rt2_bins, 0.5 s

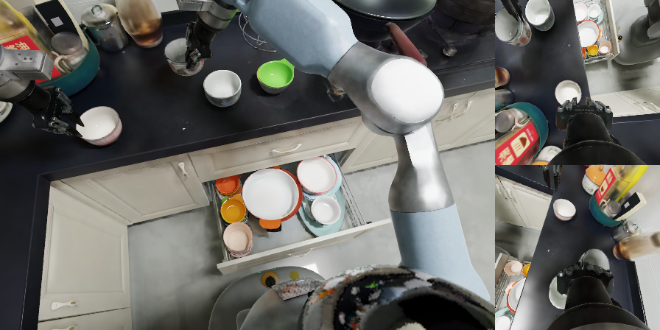R 694 118 881, 27 43 -86, 94 9 34, 10. L 547 397 875, 16 -3 -99, -97 19 -16, 26. Camera 117 89 1379, 43 -10 -90, -24 -97 0

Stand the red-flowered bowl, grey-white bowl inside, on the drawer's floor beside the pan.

0 67 97 143 126 128 141 255 128 128 128 128 128 128 189
